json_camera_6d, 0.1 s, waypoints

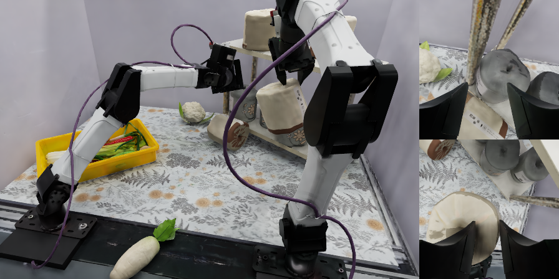R 209 -150 747, 16 31 94, 98 -19 -11, 34. L 76 -198 1074, 24 -25 94, 96 -11 -27, 61. Camera 597, 0 -86 -52
{"right": {"position": [0.209, -0.150, 0.747], "rotation": [-0.144, -0.930, 0.337, 0.976, -0.190, -0.108], "gripper": 0.034}, "left": {"position": [0.076, -0.198, 1.074], "rotation": [-0.173, -0.962, -0.213, 0.956, -0.112, -0.271], "gripper": 0.061}}

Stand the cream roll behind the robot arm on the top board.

{"right": {"position": [0.199, -0.215, 0.719], "rotation": [0.012, -0.990, 0.141, 0.994, -0.004, -0.111], "gripper": 0.000}, "left": {"position": [0.078, -0.198, 1.072], "rotation": [-0.169, -0.964, -0.204, 0.956, -0.110, -0.271], "gripper": 0.062}}
